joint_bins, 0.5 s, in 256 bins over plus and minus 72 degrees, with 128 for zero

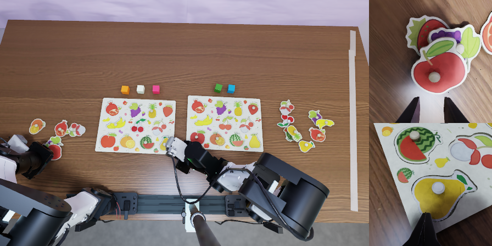R joints 53 98 17 42 -7 -7, 184 39 18, 36 70 -61, 90 -44 2, 0. L joints 60 83 42 -37 10 5, 151 468 52, 26 10 -96, 80 -58 15, 23. Camera 60 0 795, 29 -1 -96, 1 -100 1

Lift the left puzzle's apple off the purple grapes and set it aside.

128 128 128 128 128 128 0 128 128 127 130 128 127 64
